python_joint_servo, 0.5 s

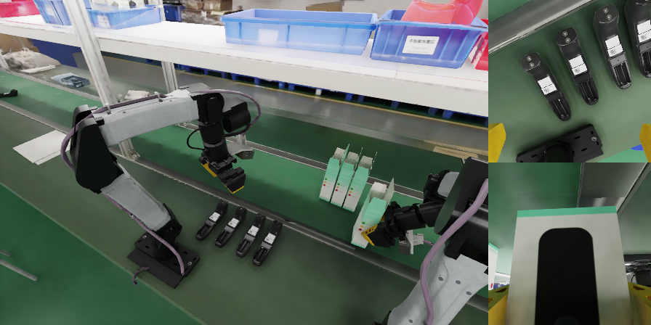R joints -8 108 71 -63 -44 78, 314 -207 82, -2 71 -71, -100 -1 2, 66. L joints -25 70 71 -84 5 -1, 177 184 192, 7 -12 -99, -41 -91 8, 93. Camera -233 -110 636, 69 39 -61, 49 -87 0
right.servo_j([-0.145, 1.880, 1.237, -1.098, -0.764, 1.359])
right.gripper.move(0.066)
left.servo_j([-0.437, 1.227, 1.233, -1.473, 0.087, -0.012])
left.gripper.move(0.093)

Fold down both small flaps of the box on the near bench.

right.servo_j([-0.111, 1.612, 0.945, -1.013, -0.771, 1.440])
right.gripper.move(0.064)
left.servo_j([-0.567, 1.244, 1.330, -1.470, 0.134, 0.052])
left.gripper.move(0.094)
